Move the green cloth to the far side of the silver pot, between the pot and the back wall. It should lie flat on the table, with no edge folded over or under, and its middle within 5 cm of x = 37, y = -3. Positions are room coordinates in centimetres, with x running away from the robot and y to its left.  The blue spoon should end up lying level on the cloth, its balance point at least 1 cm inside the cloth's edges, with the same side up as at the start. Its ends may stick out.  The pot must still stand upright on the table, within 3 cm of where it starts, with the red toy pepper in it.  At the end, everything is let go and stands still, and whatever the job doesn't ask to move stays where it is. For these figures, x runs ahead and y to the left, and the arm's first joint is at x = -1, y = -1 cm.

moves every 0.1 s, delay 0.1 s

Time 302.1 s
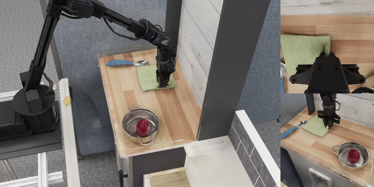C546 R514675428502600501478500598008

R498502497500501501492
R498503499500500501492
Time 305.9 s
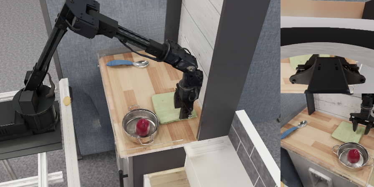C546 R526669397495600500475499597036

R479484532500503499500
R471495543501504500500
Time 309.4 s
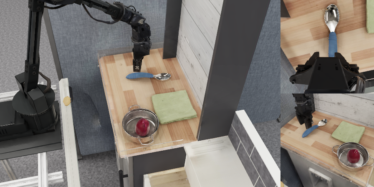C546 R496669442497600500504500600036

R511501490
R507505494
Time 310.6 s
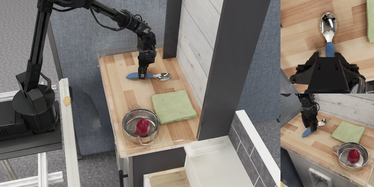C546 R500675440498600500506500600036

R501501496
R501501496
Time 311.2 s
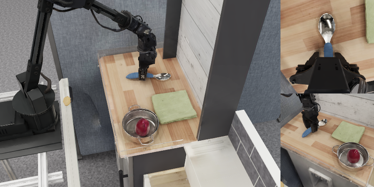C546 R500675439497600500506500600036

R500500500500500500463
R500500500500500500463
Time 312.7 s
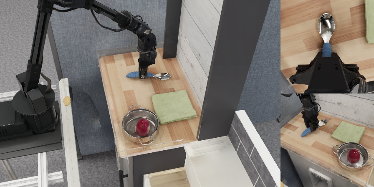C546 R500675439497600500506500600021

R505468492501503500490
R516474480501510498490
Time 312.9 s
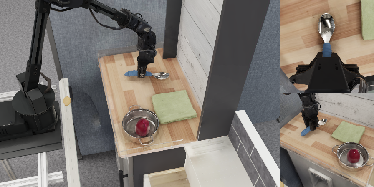C546 R499671438495600499506502600021

R524483470501516498490
R526492462500519500490
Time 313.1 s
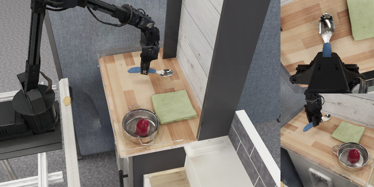C546 R502667434496600500512501599021

R527495459500520499490
R526497460500520499490
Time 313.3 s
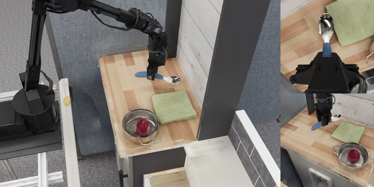C546 R508665426497600501525500597021

R526498460500520500490
R523507465500517500490
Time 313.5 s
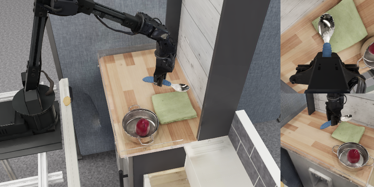C546 R513664419498600502537499593021

R518515470500515500490
R510519484500509500490
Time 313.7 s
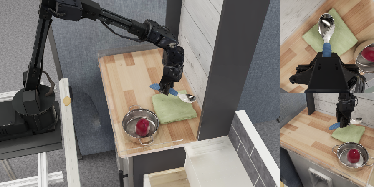C546 R516666412497600502548500588021

R507519494500504499490
R503515500
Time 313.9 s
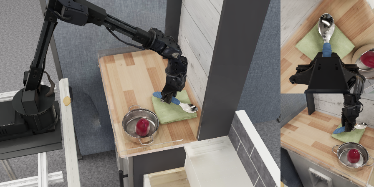C546 R518670409497600502552500586021

R501510500
R501504500
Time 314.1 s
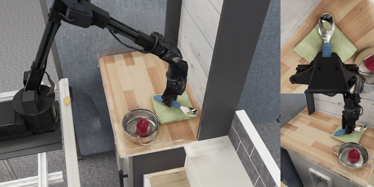C546 R519673409497600501552500585021

hold
hold
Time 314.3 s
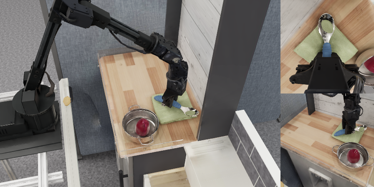C546 R519673409498600502552500585021

hold
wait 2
R500501500500501500536
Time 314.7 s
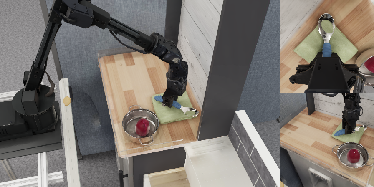C546 R519673409498600502552500585021

R500501500500501500536
R500499500500500500527
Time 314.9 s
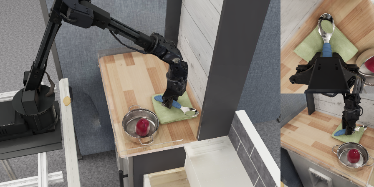C546 R519674409498600502553500585037

R500498500500500500508
R500490500
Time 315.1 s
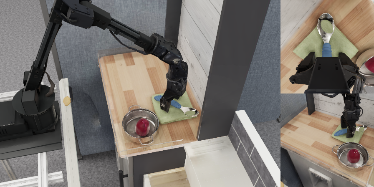C546 R519674409497600501553500585054

R500482501
R499474501
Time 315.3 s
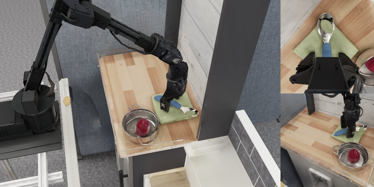C546 R518674409496600501553501585055

R498466501
R494465501
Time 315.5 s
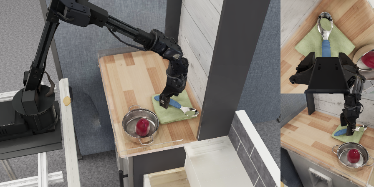C546 R518669409496600501553501585055

R489467501
R489475501
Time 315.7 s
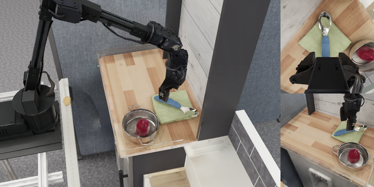C546 R517662409497600502553500585055

R490483501
R492492501
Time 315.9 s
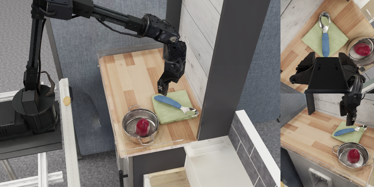C546 R516657409499600502554499584055

R496496501
R497499501
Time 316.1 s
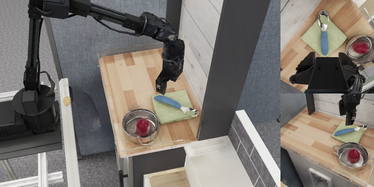C546 R515656408499600502554499584055

R497499501
R497499501
R497499501
R498499500
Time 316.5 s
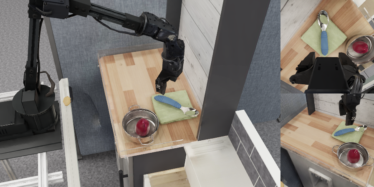C546 R515656408498600502554499584055

hold
hold
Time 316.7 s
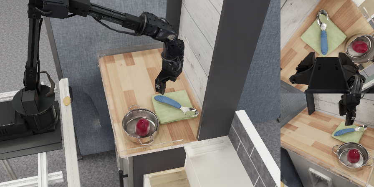C546 R515656408498600502554499584055

hold
hold
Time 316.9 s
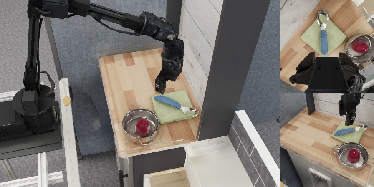C546 R515656408498600502554499584055

hold
hold
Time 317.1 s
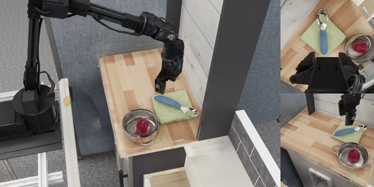C546 R515656408498600502554499584055

hold
hold
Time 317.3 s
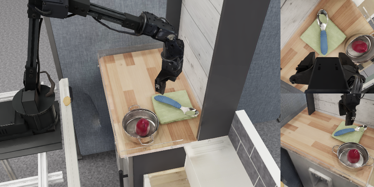C546 R515656408498600502554499584055

hold
hold
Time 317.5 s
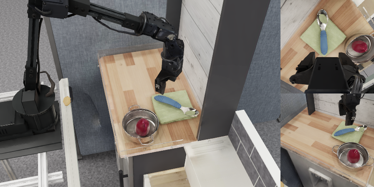C546 R515656408498600502554499584055

hold
hold
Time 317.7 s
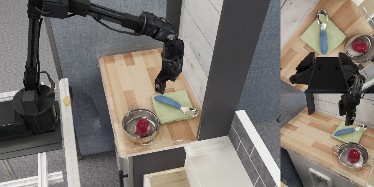C546 R515656408498600502554499584055

done
